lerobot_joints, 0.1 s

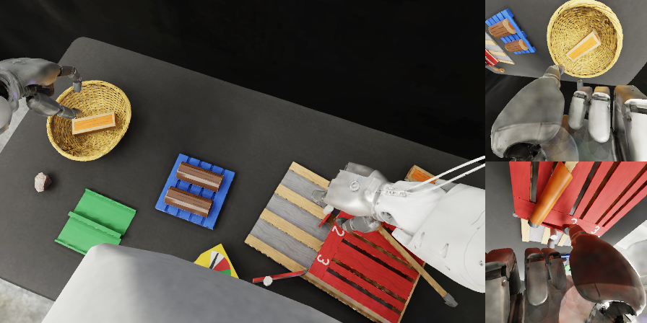R joints 117 -14 -77 83 -86 -35 15, 435 -113 81, 1 1 -100, -55 -83 -1, 30, tips -45 -77 195, -43 -117 194, -21 -78 98, -2 -81 93, 17 -87 81. L joints 39 -74 42 85 -91 12 -11, 462 441 137, 7 -23 -97, 86 51 -6, 46, tips -49 72 198, -47 126 196, -19 78 100, 0 81 94, 19 84 83. Camera 197 -11 842, 34 12 -93, 34 -94 0
{"right_j1.pos": 117.3, "right_j2.pos": -13.8, "right_j3.pos": -77.4, "right_j4.pos": 83.2, "right_j5.pos": -85.6, "right_j6.pos": -35.4, "right_j7.pos": 14.6, "right_grip.pos": 32, "right_thumb_x.pos": -44.5, "right_thumb_y.pos": -77.4, "right_thumb_z.pos": 194.6, "right_index_x.pos": -42.8, "right_index_y.pos": -117.3, "right_index_z.pos": 194.0, "right_middle_x.pos": -21.2, "right_middle_y.pos": -78.4, "right_middle_z.pos": 97.9, "right_ring_x.pos": -2.4, "right_ring_y.pos": -81.2, "right_ring_z.pos": 92.6, "right_little_x.pos": 17.0, "right_little_y.pos": -86.9, "right_little_z.pos": 81.4, "left_j1.pos": 38.7, "left_j2.pos": -73.7, "left_j3.pos": 41.7, "left_j4.pos": 84.6, "left_j5.pos": -91.1, "left_j6.pos": 12.3, "left_j7.pos": -11.4, "left_grip.pos": 48, "left_thumb_x.pos": -49.0, "left_thumb_y.pos": 72.3, "left_thumb_z.pos": 197.5, "left_index_x.pos": -46.9, "left_index_y.pos": 126.4, "left_index_z.pos": 196.0, "left_middle_x.pos": -18.8, "left_middle_y.pos": 78.3, "left_middle_z.pos": 100.3, "left_ring_x.pos": -0.3, "left_ring_y.pos": 81.5, "left_ring_z.pos": 93.9, "left_little_x.pos": 19.3, "left_little_y.pos": 84.1, "left_little_z.pos": 82.7}

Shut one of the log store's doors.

{"right_j1.pos": 117.3, "right_j2.pos": -14.2, "right_j3.pos": -78.0, "right_j4.pos": 82.5, "right_j5.pos": -87.0, "right_j6.pos": -36.8, "right_j7.pos": 16.5, "right_grip.pos": 32, "right_thumb_x.pos": -44.5, "right_thumb_y.pos": -77.4, "right_thumb_z.pos": 194.6, "right_index_x.pos": -42.8, "right_index_y.pos": -117.3, "right_index_z.pos": 194.0, "right_middle_x.pos": -21.1, "right_middle_y.pos": -78.4, "right_middle_z.pos": 97.9, "right_ring_x.pos": -2.4, "right_ring_y.pos": -81.2, "right_ring_z.pos": 92.5, "right_little_x.pos": 17.0, "right_little_y.pos": -86.9, "right_little_z.pos": 81.3, "left_j1.pos": 38.7, "left_j2.pos": -73.7, "left_j3.pos": 41.7, "left_j4.pos": 84.6, "left_j5.pos": -91.1, "left_j6.pos": 12.3, "left_j7.pos": -11.4, "left_grip.pos": 51, "left_thumb_x.pos": -48.8, "left_thumb_y.pos": 72.8, "left_thumb_z.pos": 197.4, "left_index_x.pos": -46.7, "left_index_y.pos": 125.9, "left_index_z.pos": 195.9, "left_middle_x.pos": -18.8, "left_middle_y.pos": 78.3, "left_middle_z.pos": 100.3, "left_ring_x.pos": -0.3, "left_ring_y.pos": 81.4, "left_ring_z.pos": 93.9, "left_little_x.pos": 19.3, "left_little_y.pos": 84.1, "left_little_z.pos": 82.7}
